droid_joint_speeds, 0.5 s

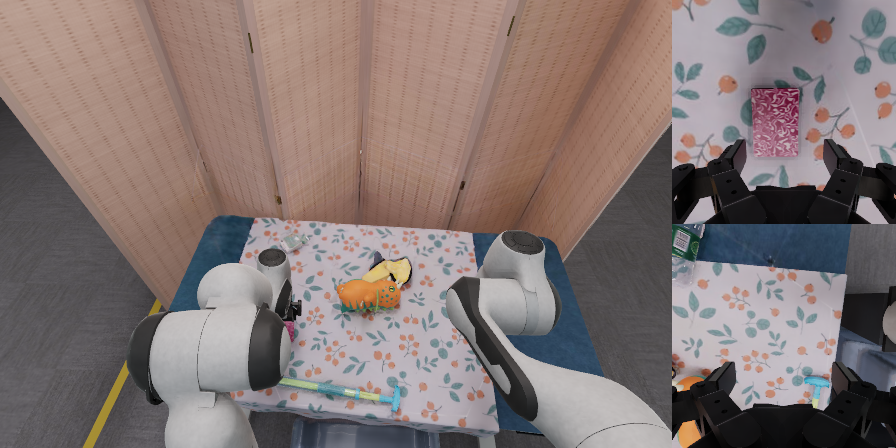R joints 0 -40 0 -153 0 113 46, 331 -254 301, -2 0 -100, -100 3 2, 85. L joints -10 9 11 -145 6 153 126, 458 267 76, -1 7 -100, -7 99 7, 69. Camera -67 51 1134, 66 4 -75, 3 -100 -2

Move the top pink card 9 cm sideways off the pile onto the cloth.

[0.00, 0.00, 0.00, 0.00, 0.00, 0.00, 0.00, 0.00, 0.00, 0.12, -0.02, -0.02, -0.01, 0.13, -0.01, 0.19]
